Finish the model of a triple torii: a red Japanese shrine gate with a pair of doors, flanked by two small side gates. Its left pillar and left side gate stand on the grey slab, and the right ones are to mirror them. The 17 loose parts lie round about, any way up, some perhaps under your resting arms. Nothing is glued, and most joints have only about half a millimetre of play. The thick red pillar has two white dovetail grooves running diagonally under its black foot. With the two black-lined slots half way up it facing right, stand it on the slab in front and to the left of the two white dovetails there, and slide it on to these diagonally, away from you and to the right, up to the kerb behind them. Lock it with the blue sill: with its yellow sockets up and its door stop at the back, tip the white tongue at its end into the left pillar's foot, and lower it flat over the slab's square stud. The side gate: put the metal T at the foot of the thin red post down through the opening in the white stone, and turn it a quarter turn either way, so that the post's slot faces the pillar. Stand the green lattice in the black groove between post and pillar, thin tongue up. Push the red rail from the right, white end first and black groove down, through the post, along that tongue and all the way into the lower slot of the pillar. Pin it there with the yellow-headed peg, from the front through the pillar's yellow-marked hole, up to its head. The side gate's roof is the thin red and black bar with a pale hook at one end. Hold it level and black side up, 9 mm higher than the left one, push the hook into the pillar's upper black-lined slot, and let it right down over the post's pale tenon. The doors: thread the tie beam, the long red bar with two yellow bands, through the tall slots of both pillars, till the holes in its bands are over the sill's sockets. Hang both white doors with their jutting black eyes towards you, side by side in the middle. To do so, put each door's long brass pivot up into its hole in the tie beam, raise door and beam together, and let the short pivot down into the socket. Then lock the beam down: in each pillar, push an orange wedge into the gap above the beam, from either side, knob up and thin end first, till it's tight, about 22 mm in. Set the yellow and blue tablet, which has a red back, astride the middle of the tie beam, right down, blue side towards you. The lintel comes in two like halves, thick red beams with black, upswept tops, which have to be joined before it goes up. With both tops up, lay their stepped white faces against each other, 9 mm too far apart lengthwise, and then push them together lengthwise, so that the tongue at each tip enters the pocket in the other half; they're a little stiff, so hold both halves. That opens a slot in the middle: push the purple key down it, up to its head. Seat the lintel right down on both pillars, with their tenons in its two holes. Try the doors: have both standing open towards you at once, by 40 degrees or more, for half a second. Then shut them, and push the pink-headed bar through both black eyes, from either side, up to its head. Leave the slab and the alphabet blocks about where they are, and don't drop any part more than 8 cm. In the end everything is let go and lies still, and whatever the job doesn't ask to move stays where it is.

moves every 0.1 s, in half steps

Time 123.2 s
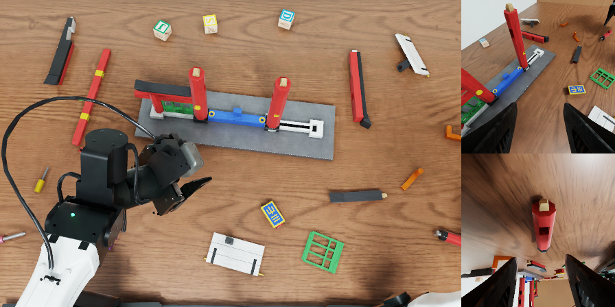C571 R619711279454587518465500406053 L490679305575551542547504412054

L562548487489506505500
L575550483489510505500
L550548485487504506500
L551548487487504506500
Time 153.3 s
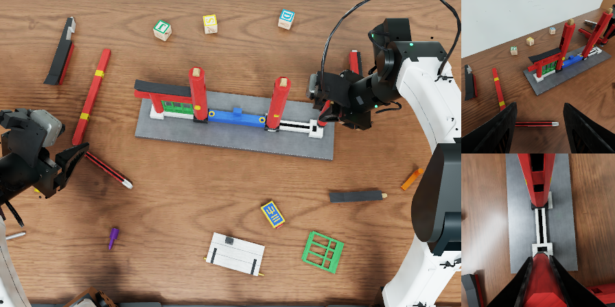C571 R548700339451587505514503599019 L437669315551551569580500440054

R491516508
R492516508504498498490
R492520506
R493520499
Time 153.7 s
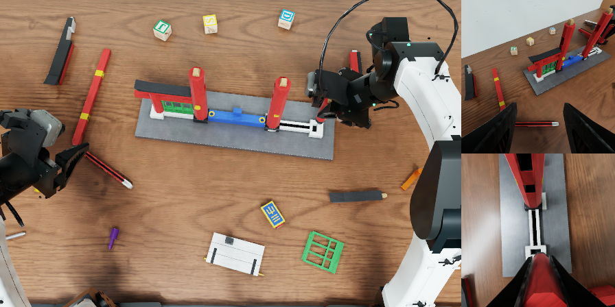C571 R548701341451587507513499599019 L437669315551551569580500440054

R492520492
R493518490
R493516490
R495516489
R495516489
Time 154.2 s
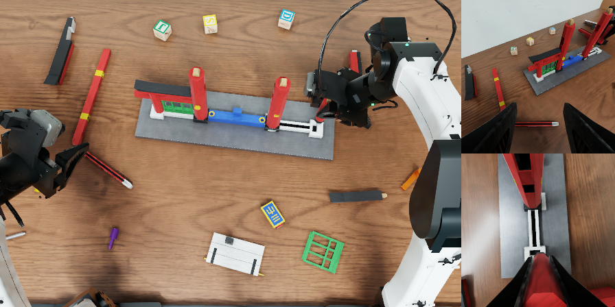C571 R547702342451587507513499599019 L437669315551551569580500440054

R495516489
R498514490
R499508494
R501504497
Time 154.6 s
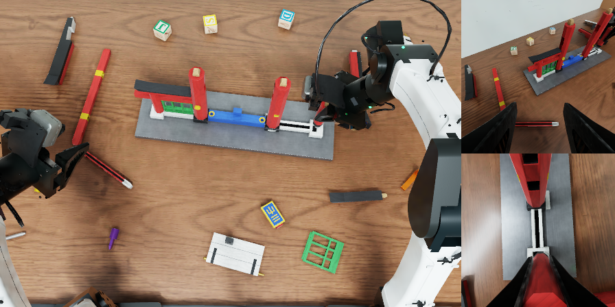C571 R547703340451587506512501599019 L437669315551551569580500440054

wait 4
R497500499
R496502495
R496502495
R497502497
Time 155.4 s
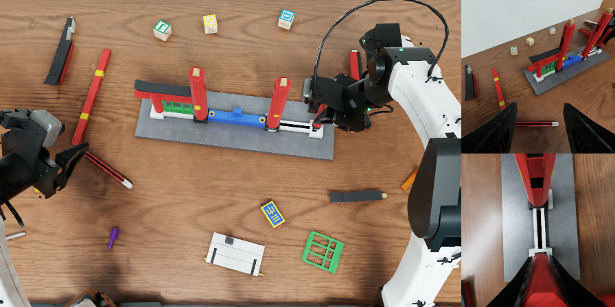C571 R546705340451587505512501599019 L437669315551551569580500440054

hold
R498496501
R497496499
R498496501
R498494501
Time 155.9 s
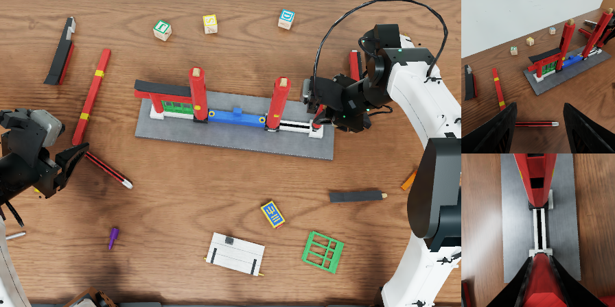C571 R546705340451587505513502599019 L437669315551551569580500440054

R500494500
R500494500
R498494501
R500494500
R501494502
R501496502
R501494502
R501496502
R503500501503502501490
R503506501
R502504499
hold
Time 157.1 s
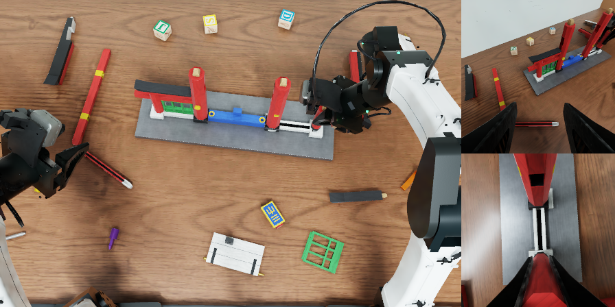C571 R546706340451587505513501599019 L437669315551551569580500440054

R503496501
R503496501
R503496501
R503496501
R503496501
R501496502
R500496500
R500496500
R500496500
hold
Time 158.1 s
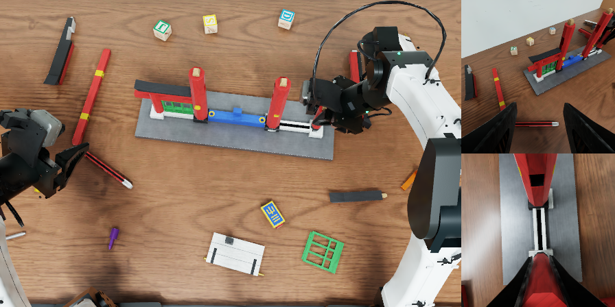C571 R546706340451587506513501599019 L437669315551551569580500440054

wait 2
R498502501
R498506501
R497512499
R497516499
R497512499
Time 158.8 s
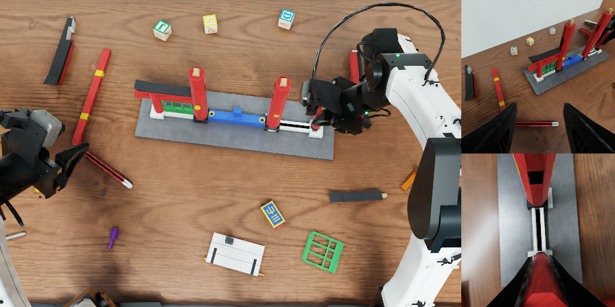C571 R546707340451587507513500599019 L437669315551551569580500440054

R497508499
R499508498
R500508500
R499506498
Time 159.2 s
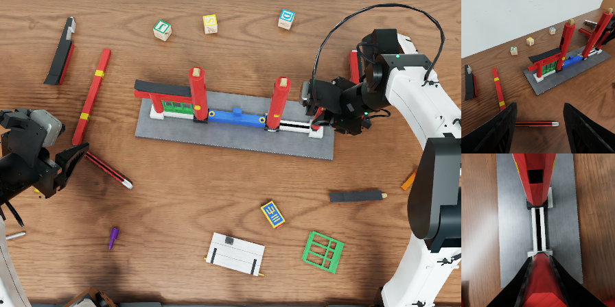C571 R546707340451587507514500599019 L437669315551551569580500440054

R500506500
R499506498
R500506500
R500506500
R500506500
R500506500
R500506500
R500504500
R500506500
R500504500
R500502500498516501490
R501500502500532500490
R502498499498546501490
R502498499497552499490
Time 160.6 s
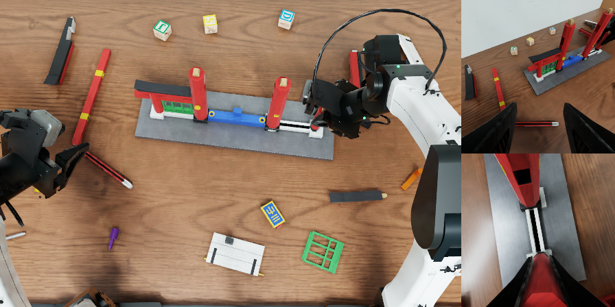C571 R546708340451586515528500596019 L437669315551551569580500440054

R502500499495554498490
R503500501494556496490
R503500501494558496490
R502500499496558495490
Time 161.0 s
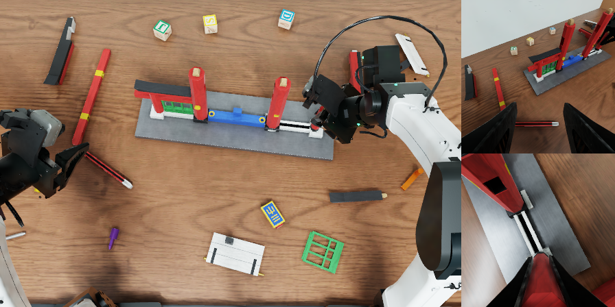C571 R547708340455585527553501585019 L437669315551551569580500440054

R502500499496558495490
R502500499496558495490
R504500498494560496490
R504500498495560498490
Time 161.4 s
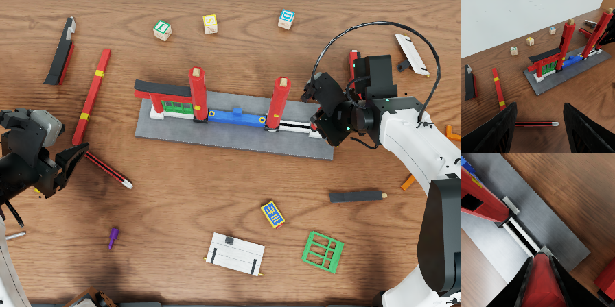C571 R547708341465586537575501567019 L437669315551551569580500440054

R506500498497560497490
R506500498497560497490
R506500498497562497490
R507500495499562498490
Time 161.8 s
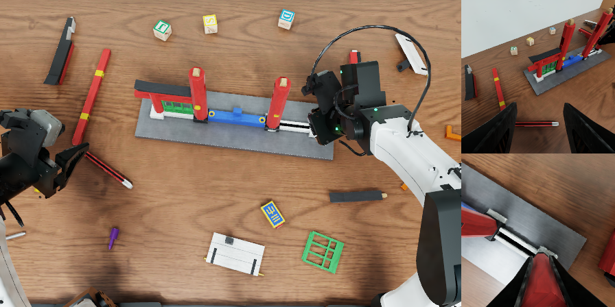C571 R547708341478587545590501543019 L437669315551551569580500440054

R507500495500562500490
R507500495500562500490
R507500495500562500490
R507498495500560500490
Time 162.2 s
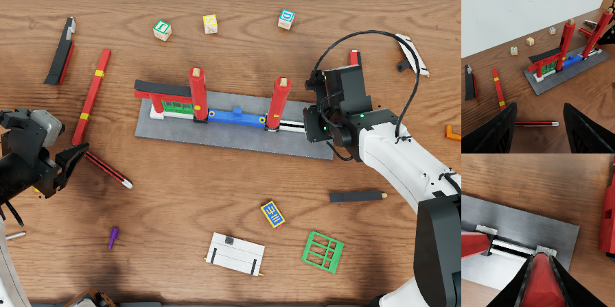C571 R548708341492587549599501516019 L437669315551551569580500440054

R506498493500560500490
R506498493500560500490
R505498496500544500490
R503496501502528499490
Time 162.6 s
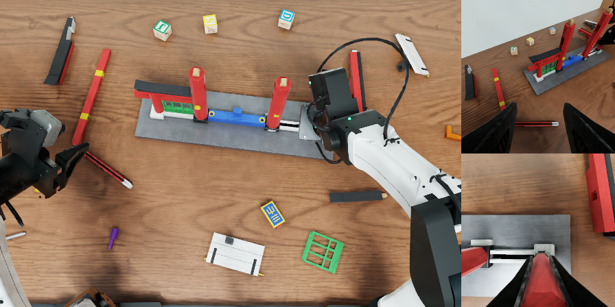C571 R548708340503587550600502491020 L437669315551551569580500440054

R503498501501516497490
R501498502500508496490
R499498503498506496490
hold
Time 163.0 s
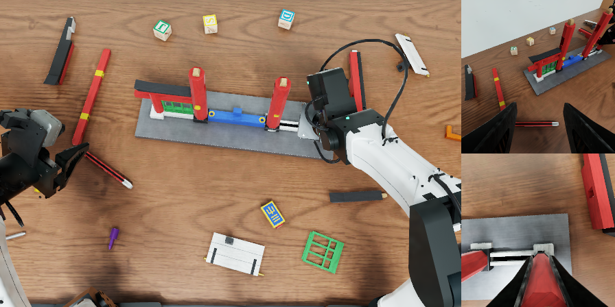C571 R548708340505587549599502487020 L437669315551551569580500440054

hold
hold
hold
hold
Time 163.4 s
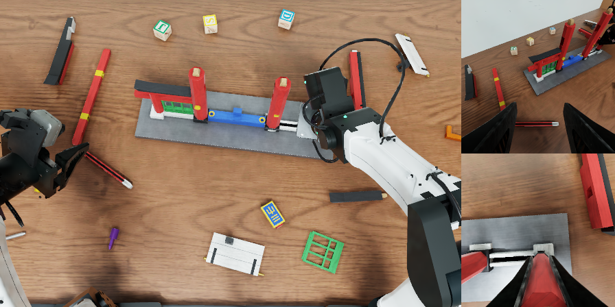C571 R548708340506587549599501486020 L437669315551551569580500440054

hold
hold
R498498501502498499516
R498498501502498499516
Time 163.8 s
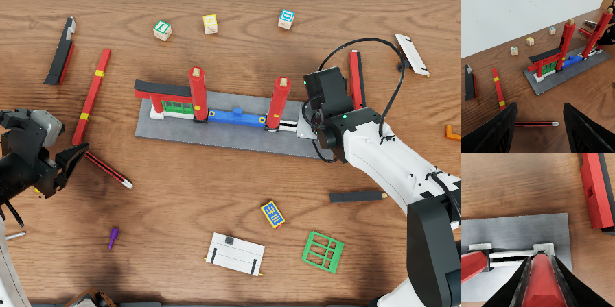C571 R548708340506587549599501486029 L437669315551551569580500440054

R500498500502498499511
R503496503
R505496502
R505496502
R503496501
R504496500
R504496500
R504498500
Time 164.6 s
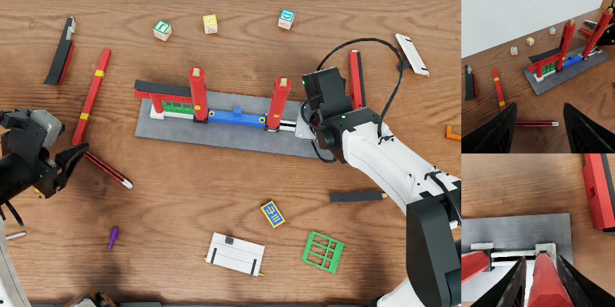C571 R547708340506587549599501487034 L437669315551551569580500440054

hold
hold
hold
hold
hold
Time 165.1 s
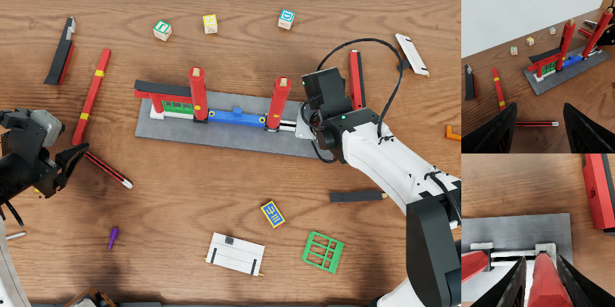C571 R547708340506587549599500487034 L437669315551551569580500440054

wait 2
R500496500
R500496500
R499484494
R501470487501502502500
R500458480
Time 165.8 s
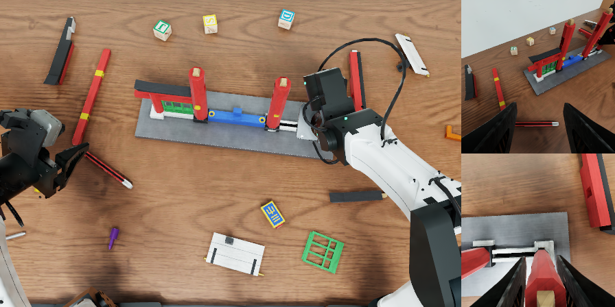C571 R548706339506587549599501487034 L437669315551551569580500440054

R501454476
R506472469497500493500
R513488464494496485500
R518510451489490474500
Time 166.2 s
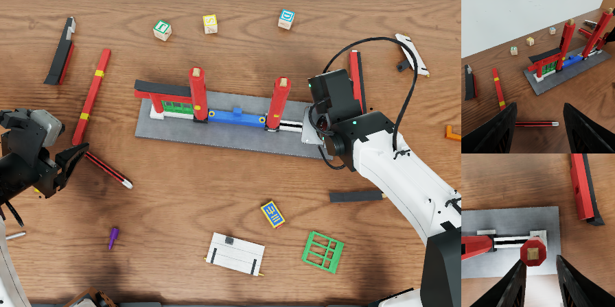C571 R549701334508587548599497488034 L437669315551551569580500440054

R523524438484484468500
R507526436480474469500
R491522439477466473500
R481520441475460478500
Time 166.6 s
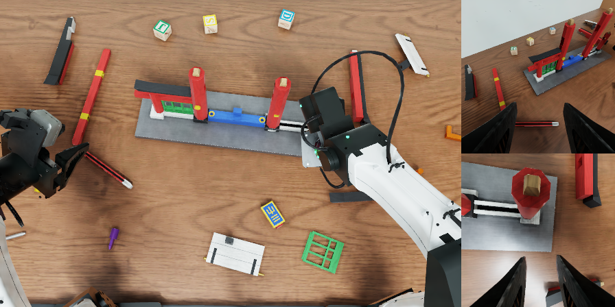C571 R550705323514591539599484503034 L437669315551551569580500440054

R479520440474458481500
R480520437473456483500
R476518434472454486500
R475518432471454488500
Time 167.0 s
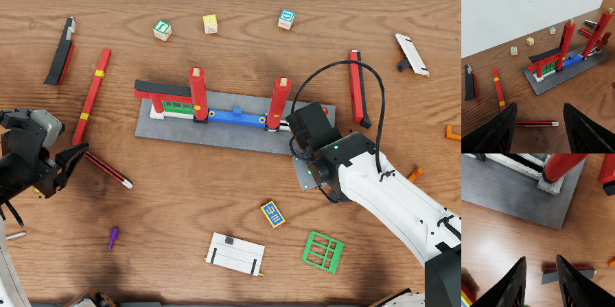C571 R547708313515595529594477527034 L437669315551551569580500440054

R475518432471454488500
R479516431472454490500
R481516430470454491500
R485512430470454491500
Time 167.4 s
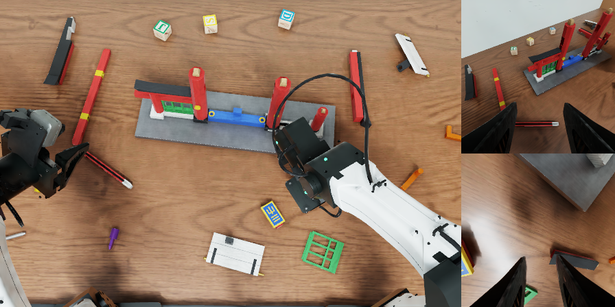C571 R544710303515597518583477550034 L437669315551551569580500440054

R485512430470454491500
R489510429468454492500
R491510428469456494500
R493508429469456494500
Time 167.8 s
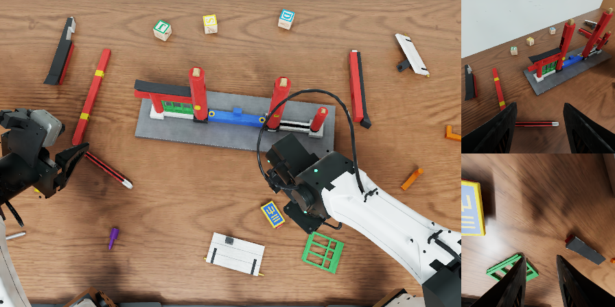C571 R544711292518598507569482571034 L437669315551551569580500440054

R497506432471456493500
R496504450477468497500
R499502457480472498500
R500500459481474497500
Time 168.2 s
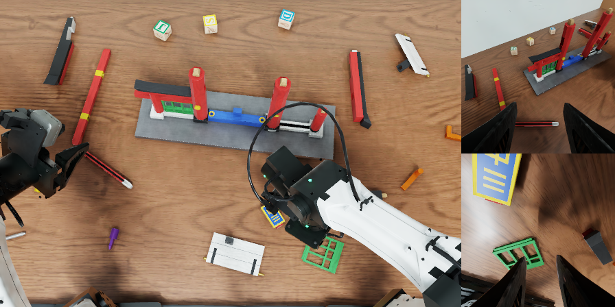C571 R544711285520598500555489583034 L437669315551551569580500440054

R501500456481476495500
R499502461481478497500
R499502472486486497500
R500502474487488499500
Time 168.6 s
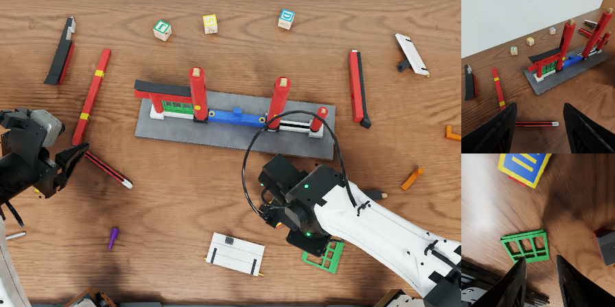C571 R544711281522597496547493588034 L437669315551551569580500440054

R502500473486488497500
R502500469486486497500
R500500470486484497500
R501500471486486497500
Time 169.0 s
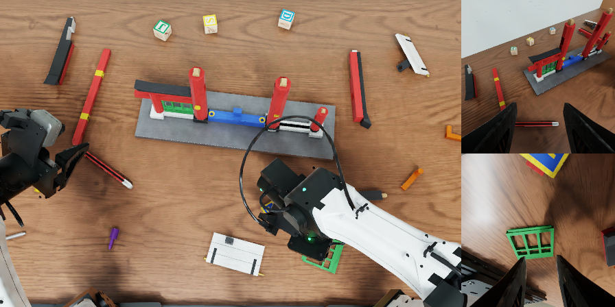C571 R544711278524597493542497591034 L437669315551551569580500440054

R501500478488490498500
R501502482491494499500
R500500485493496499500
R499500487493498499500
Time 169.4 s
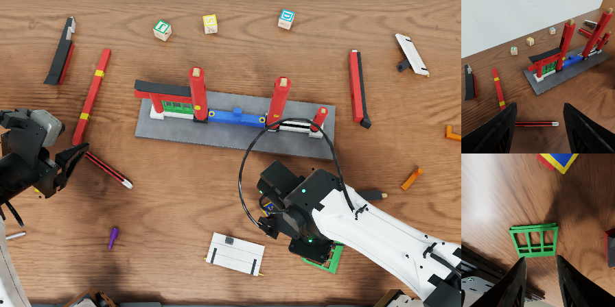C571 R544711277524597492539498592034 L437669315551551569580500440054

R499500487
R500500489
R499500492
R498500494
